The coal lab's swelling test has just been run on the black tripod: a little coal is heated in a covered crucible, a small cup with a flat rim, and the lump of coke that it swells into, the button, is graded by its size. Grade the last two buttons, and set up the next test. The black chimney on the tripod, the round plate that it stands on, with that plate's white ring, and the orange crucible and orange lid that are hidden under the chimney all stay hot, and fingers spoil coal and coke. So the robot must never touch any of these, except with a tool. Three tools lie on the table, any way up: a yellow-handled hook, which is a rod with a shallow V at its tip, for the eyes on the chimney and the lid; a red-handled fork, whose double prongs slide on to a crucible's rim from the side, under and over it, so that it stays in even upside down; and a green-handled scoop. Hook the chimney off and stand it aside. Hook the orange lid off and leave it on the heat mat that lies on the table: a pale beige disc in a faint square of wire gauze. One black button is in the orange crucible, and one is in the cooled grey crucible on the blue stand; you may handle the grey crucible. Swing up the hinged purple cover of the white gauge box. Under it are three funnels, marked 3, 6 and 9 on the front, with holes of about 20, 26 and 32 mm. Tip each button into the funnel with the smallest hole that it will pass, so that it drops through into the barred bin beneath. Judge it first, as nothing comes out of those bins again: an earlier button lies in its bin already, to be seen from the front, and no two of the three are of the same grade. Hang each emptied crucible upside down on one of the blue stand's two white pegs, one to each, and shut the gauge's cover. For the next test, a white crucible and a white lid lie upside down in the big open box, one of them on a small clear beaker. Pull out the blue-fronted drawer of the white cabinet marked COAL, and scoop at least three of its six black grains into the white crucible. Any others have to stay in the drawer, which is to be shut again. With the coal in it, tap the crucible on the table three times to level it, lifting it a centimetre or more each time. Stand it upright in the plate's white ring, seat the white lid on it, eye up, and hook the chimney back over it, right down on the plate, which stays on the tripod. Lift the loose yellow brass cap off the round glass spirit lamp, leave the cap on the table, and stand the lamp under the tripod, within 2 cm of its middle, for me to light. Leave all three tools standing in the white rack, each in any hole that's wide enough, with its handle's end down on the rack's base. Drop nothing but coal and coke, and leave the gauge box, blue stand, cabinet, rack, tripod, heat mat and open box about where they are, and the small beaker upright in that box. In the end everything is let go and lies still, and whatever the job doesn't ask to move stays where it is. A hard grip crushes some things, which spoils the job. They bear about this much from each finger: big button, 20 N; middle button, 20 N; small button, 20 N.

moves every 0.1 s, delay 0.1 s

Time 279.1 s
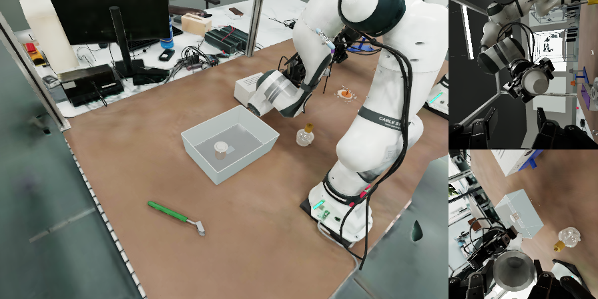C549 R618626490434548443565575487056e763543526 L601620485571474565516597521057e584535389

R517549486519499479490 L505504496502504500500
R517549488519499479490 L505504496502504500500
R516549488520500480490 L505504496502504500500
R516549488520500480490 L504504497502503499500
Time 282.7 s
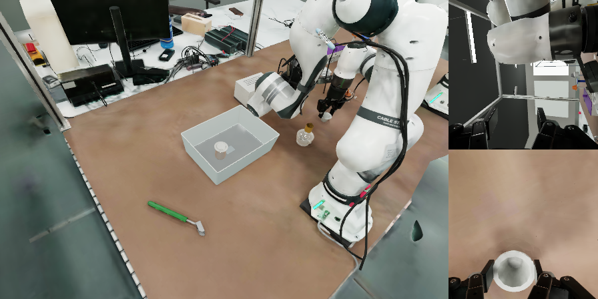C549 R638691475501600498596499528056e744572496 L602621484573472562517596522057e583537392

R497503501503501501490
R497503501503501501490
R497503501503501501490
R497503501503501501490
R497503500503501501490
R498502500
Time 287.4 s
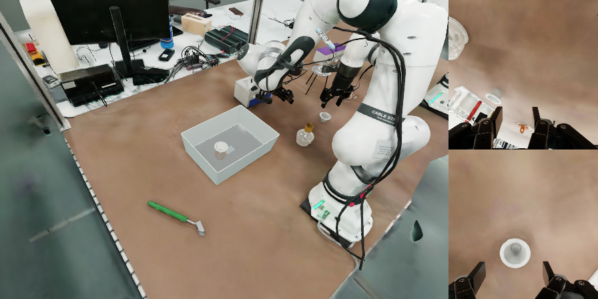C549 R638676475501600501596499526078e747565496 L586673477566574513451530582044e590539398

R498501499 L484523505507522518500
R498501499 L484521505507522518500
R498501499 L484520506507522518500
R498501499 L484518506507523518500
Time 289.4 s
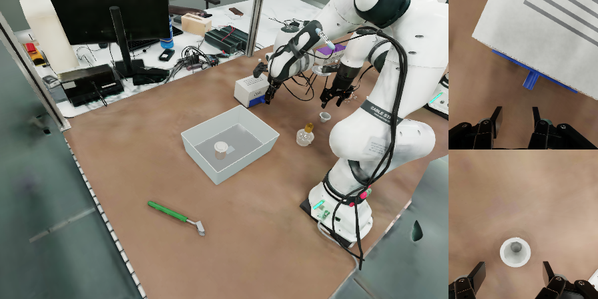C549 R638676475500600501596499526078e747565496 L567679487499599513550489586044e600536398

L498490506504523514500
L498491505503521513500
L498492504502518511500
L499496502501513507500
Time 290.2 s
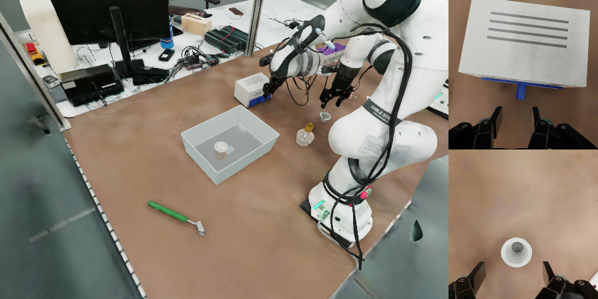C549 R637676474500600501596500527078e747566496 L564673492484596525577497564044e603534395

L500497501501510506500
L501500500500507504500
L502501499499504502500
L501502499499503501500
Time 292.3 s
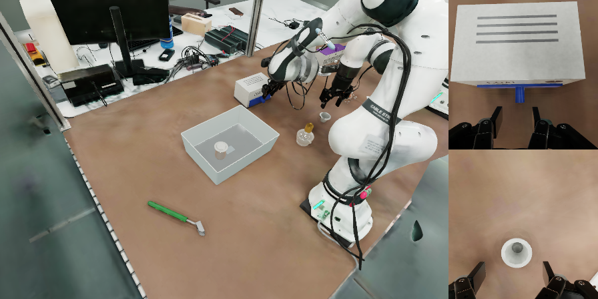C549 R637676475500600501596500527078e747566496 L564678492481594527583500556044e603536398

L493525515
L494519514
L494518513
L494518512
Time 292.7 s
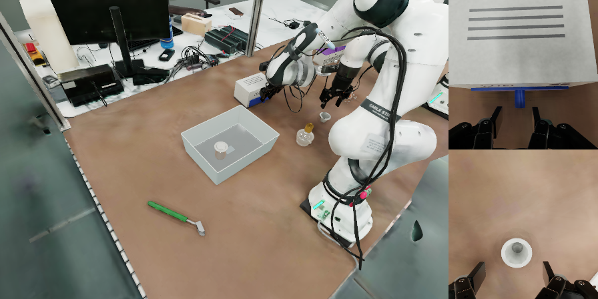C549 R637676475500600501596500527078e747566496 L563682493481594527583501556044e602539402

L495518512
L495518511
L495519511
L495519511
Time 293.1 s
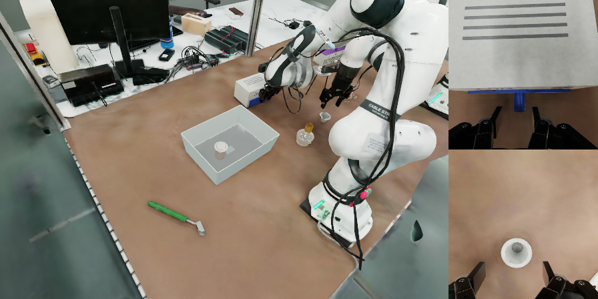C549 R637676475500600501596500527077e747566496 L562685494481594527583501556044e602541404

L495517511
L496514510
L496512509
L497510509
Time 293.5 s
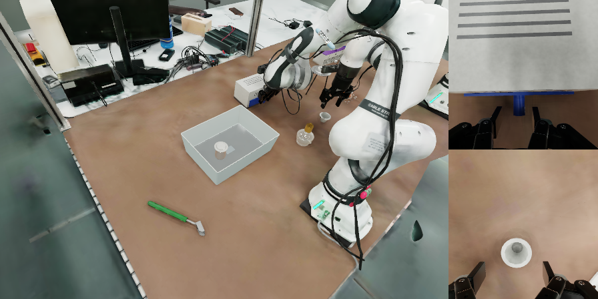C549 R637676475500600501596499527077e747566496 L562687495481594527583501555044e601542406

L497510508
L497510508
L497510508
L497510508
L497510508
L497510507
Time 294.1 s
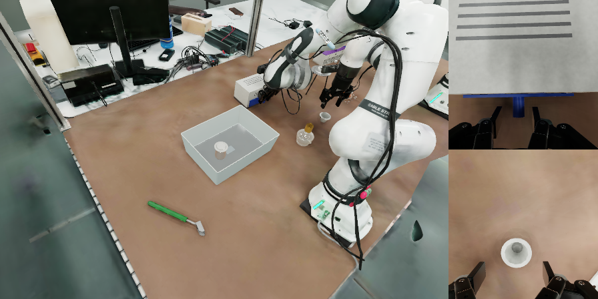C549 R637676475500600501596499527077e747566496 L561687495481594527583500556044e601543407

L498508505
L499504503
hold
L501498500
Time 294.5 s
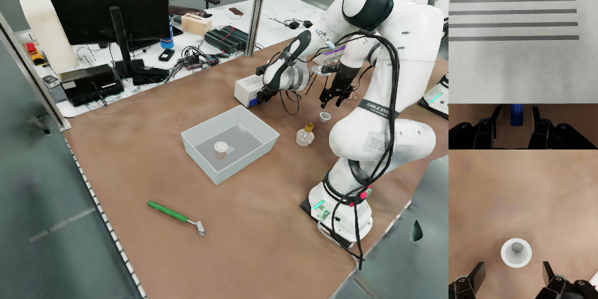C549 R637676475500600501596499527077e747566496 L561690497481595527582500557044e601545409

L501496499
L501496498
L501496498
L501496498
L501496498
L501496498
L501497498
L501497498
L501497498
L501497497
L501497497
L501497497
L501497497
L501497497
L501497497
L501497497
L501497497
L501497497
L501498497
L501499497
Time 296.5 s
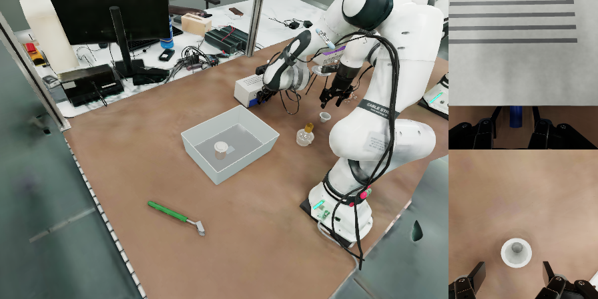C549 R637676475500600501596499527077e747566496 L561689497481594527582500557044e601545409

L501499498
hold
hold
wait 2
L500501499499500500460
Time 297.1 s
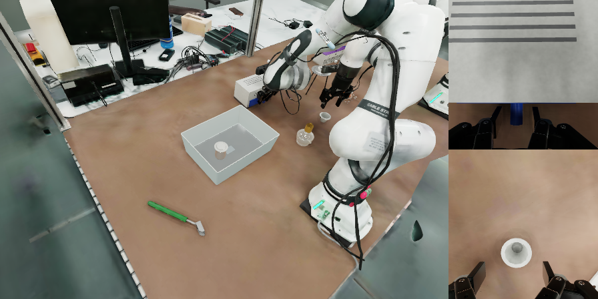C549 R637676475500600501596499527077e747566496 L561689497482594527582500557044e601544409

L500501499499500500460
L500501499499500500460
L500501499499500500473
L500501500499500500483
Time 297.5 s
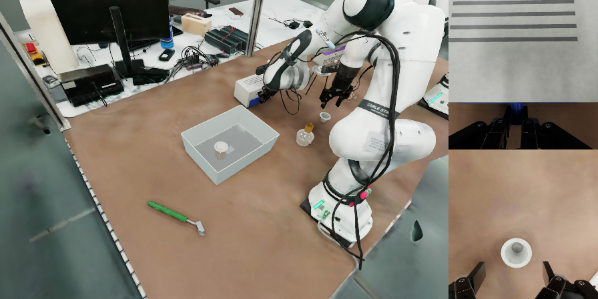C549 R637676475500600501596499527077e747566496 L561689497481594527582500557017e601544409

L500501500499500500483
L500501500499500500483
hold
hold
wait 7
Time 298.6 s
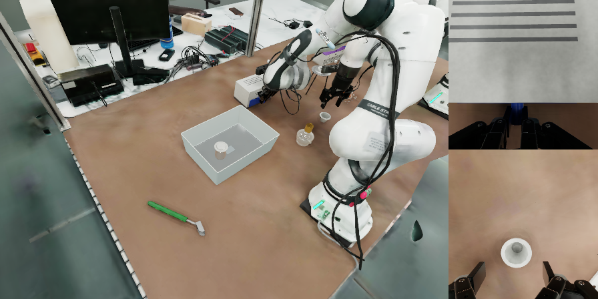C549 R637676475500600501596499527077e747566496 L561689497482595527582500557017e601544409

hold
hold
L504501494
L508501489
L512501483
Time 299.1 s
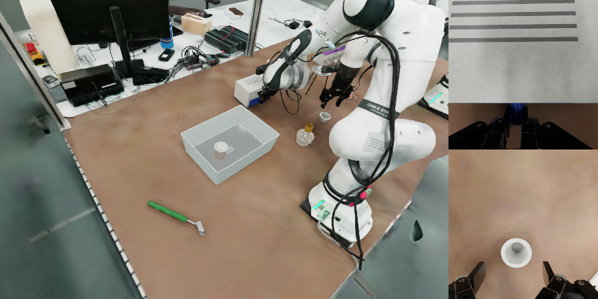C549 R637676475500600501596499527077e747566496 L561689497482595526582500557017e601544408

L516501478
L518501475
L519500474
L518500474
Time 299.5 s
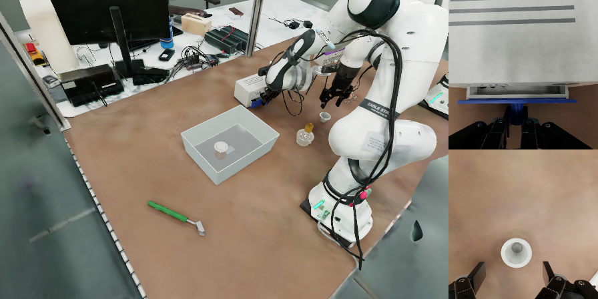C549 R637676475500600501596499527077e747566496 L564689493482595525583501556017e603543407

L518500475
L514500481
L513500482
L512500483
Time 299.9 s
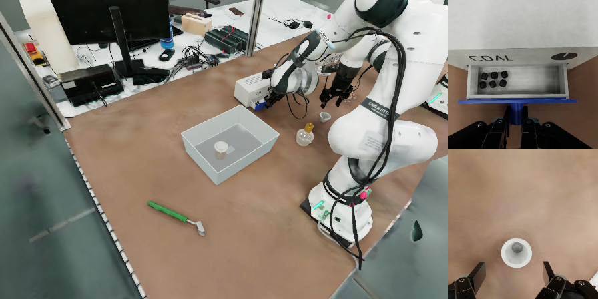C549 R637676475500600501596499527077e747566496 L568689487482595525583501556017e605541405

L511500484
L509500487
L508500488
L508500489
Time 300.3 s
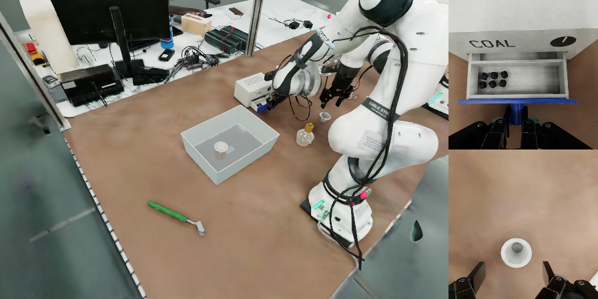C549 R637676475500600501596499527077e747566496 L570689484482595525583501556017e607540403

L508500488
L509500487
L508500488
L507500490
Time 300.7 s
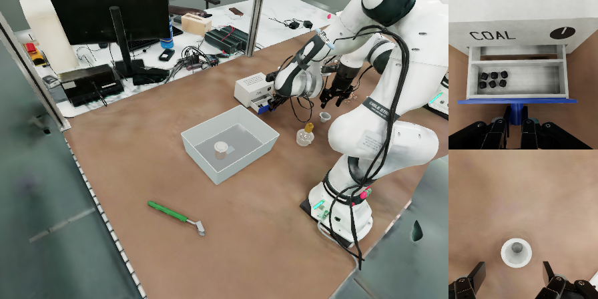C549 R637676475500600501596499527077e747566496 L571689482481595525583501556017e608539402

L505500492
L504500494
L503500495
L503500495
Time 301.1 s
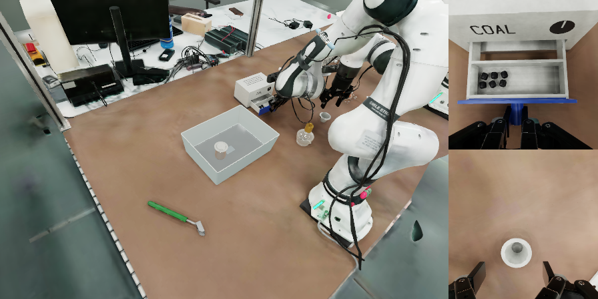C549 R637676475500600501596499527077e747566496 L572689481481595525583501556017e608539402

L502500496
L502500496
L502500497
L501500497
L501500497
L501500497
L501500497
L501500497
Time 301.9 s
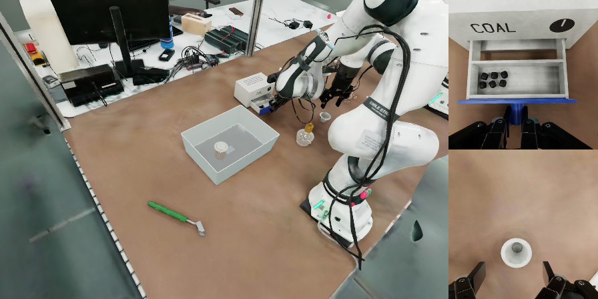C549 R637676475500600501596499527077e747566496 L572689480481595525582501557017e608538402

L501500497
L501500498
hold
hold
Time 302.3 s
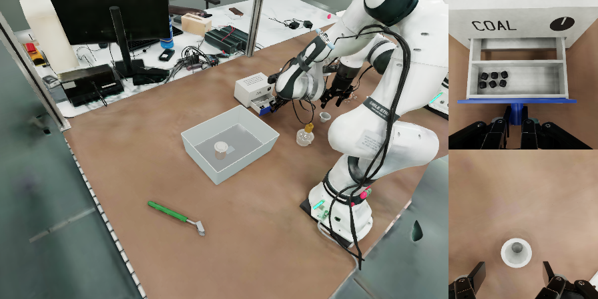C549 R637676475500600501596499527077e747566496 L573689480481595527582500557017e608538401

hold
hold
L499500500500500500524
L499500500500500500524
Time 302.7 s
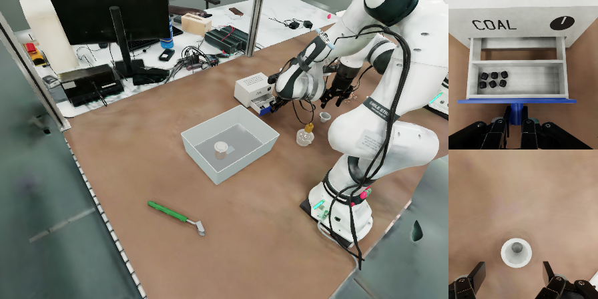C549 R637676475500600501596499527077e747566496 L573689480482595527582500557017e608538401

L499500500500500500524
L499499502501501501515
L498497506
L498496507
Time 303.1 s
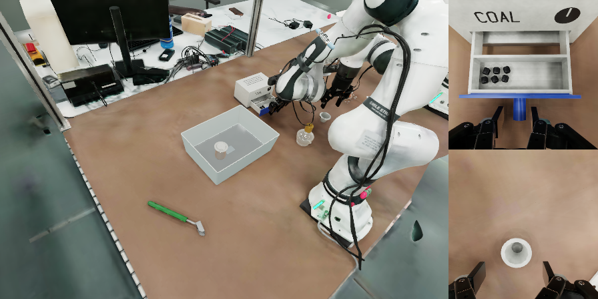C549 R637676475500600501596499527077e747566496 L573690478482595526582500557041e608538401

L499497507
L499497507
L499497506
L499497506
L499497506
L499497507
L499497507
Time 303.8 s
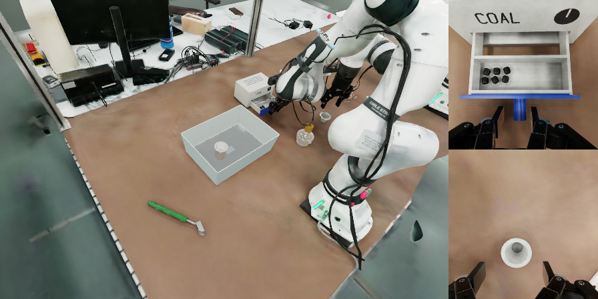C549 R637676475500600501596499527077e747566496 L573690478481595526582500557041e608538401

L499498506
L503496500
L507493494
L511480490
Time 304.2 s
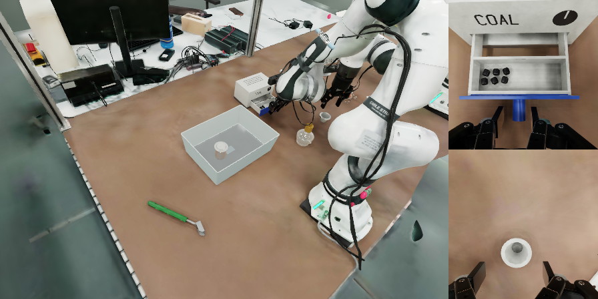C549 R637676475500600501596499527077e747566496 L573689478481595526582501557041e609538401

L513467487
L509451493501496499500
L505440497500491497500
L496438509499484496495
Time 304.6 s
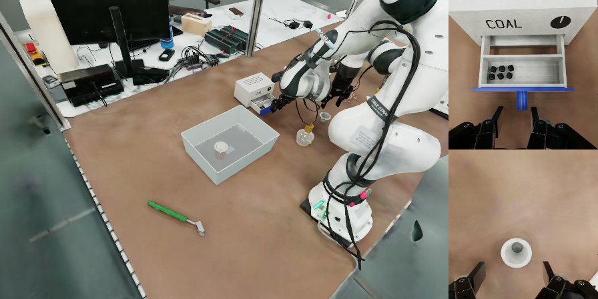C549 R637676475500600501596499527077e747566496 L574682476478594527581502559041e613534394

L489441520498479495495
L481444530498475495500
L474444538499474497500
L470446537499474498500
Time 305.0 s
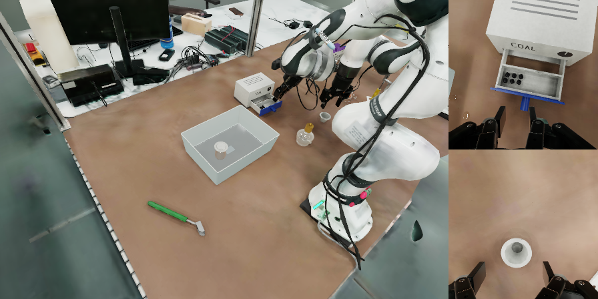C549 R637676475500600501596499527077e747566496 L571667478477595520566500575036e611529383

L470449534500474499500
L472455525500473498500
L473460519500473497500
L473466511500473497500
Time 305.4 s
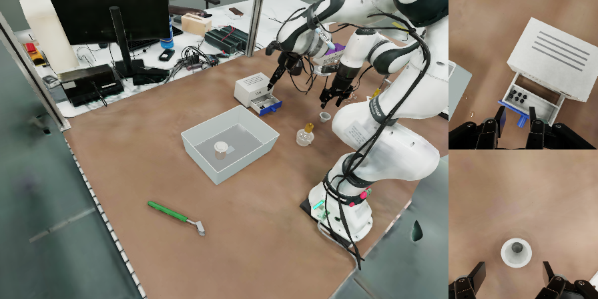C549 R637676475500600501596499527077e747566496 L562655485474596512543500590036e610528382

L472470506500473498500
L472474500500472498500
L472477497500472498500
L473479493500472498500
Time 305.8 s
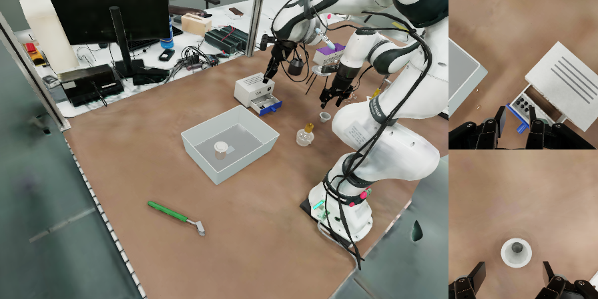C549 R637676475500600501596499527077e747566496 L554648482474597505517500599036e608528381

L473481491500473498500
L474483488501473498500
L475483486501473498500
L476484484502473498500
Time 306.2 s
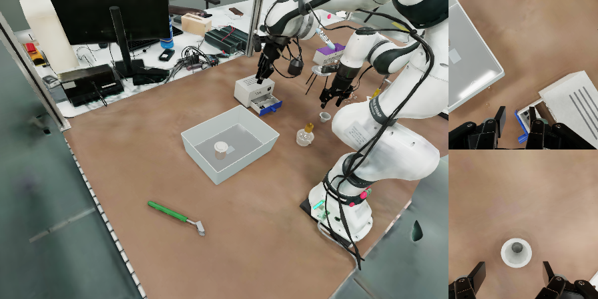C549 R637676475500600501596499527077e747566496 L545646476475597497488500599036e607528381

L477484483502473497500
L478485482502473497500
L479485480503473496500
L480486479504473496500
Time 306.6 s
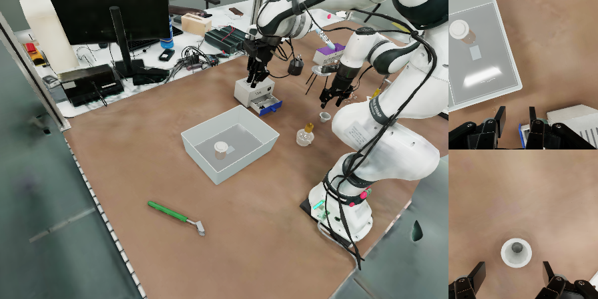C549 R637676475500600501596499527077e747566496 L536645466477597489460501592036e605528380

L481487477505474496500
L482489474505474496500
L484492473506474495500e450497454
L486495472507475494500
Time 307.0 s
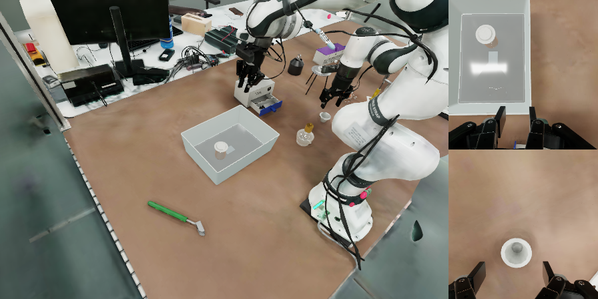C549 R637676475500600501596499527077e747566496 L526645453480597483432499574036e598527374

L485495472508475494500
L489493484507483495500
L487491484507482496500
L485490482506481497500
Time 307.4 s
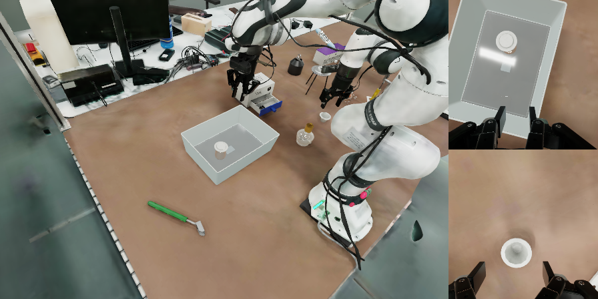C549 R637676475500600501596499527077e747566496 L522647443487598483418500558036e589527366

L488489488504485499500
L485490483504484499500
L483491479504482499500
L485490483504484499500
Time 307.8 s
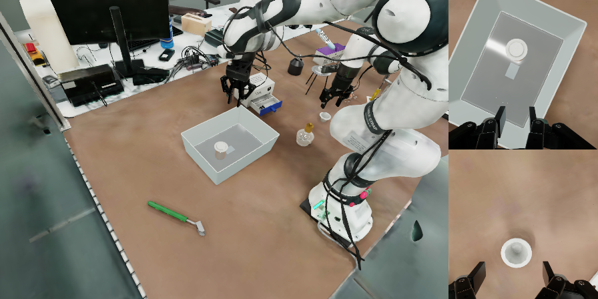C549 R637676475500600501596499527077e747566496 L518649435492598483409500542036e586527360

L483491479505483499500
L482491477505482499500
L484491481505484500500e496501479
L482492478505483500500
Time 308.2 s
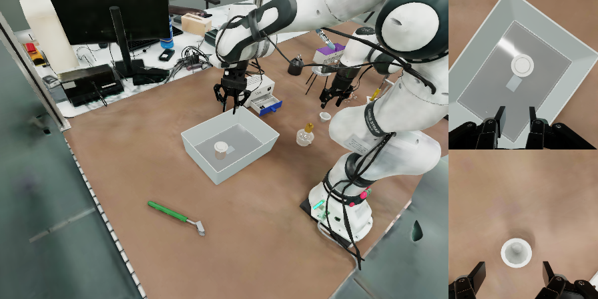C549 R637676475500600501596499527077e747566496 L513651425496598482403500524036e584527356

L481493476505482501500
L481493480505484501500
L480495478506483501500
L478497476507483502500
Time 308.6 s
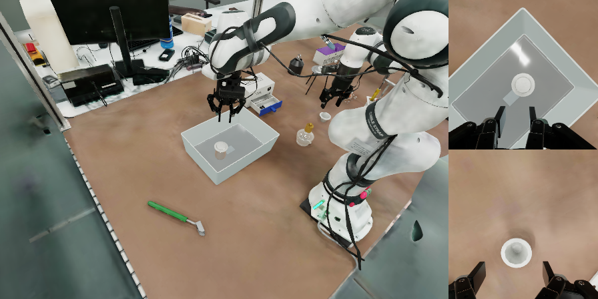C549 R637676475500600501596499527077e747566496 L509653413500598482400501504036e584527352

L478498476507483502500
L477499472507483502500
L476500470506483502500
L476501470506482503500e502500490
